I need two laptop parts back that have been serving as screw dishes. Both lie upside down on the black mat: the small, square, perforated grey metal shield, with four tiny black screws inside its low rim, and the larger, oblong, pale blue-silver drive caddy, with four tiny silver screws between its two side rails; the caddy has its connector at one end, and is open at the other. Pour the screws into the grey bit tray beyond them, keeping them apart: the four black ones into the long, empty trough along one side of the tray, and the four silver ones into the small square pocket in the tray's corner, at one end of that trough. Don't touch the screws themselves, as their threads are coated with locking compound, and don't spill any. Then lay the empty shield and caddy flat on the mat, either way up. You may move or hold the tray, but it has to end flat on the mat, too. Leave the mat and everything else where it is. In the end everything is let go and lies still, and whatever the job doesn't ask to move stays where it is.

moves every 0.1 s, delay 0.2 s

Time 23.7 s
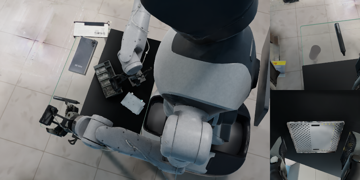C575 R502782343507600504454499589092e519694412 L422730285424557531539501592121e539727243

R499502501
R500503501
R501503501
R501504500
R500500500
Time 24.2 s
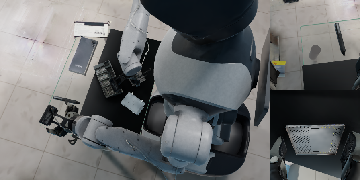C575 R502783344507600505454499589092e518693411 L422730285424557531539501592121e539727243

hold
R500499500
R500499501
hold
R500498501
R500498501
R501499501500500500494
R501500501500500500494
R500500501500501500488
R500500502500501500488
R500500501500500500488
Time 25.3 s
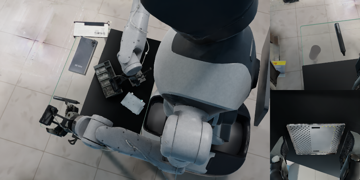C575 R502782344507600505454498589081e518693411 L422730285424557531539501592121e539727243

R500500500500500500488
R500500500500500500488
R500500500500500500488
R500500500500500500494
R500500500500500500494
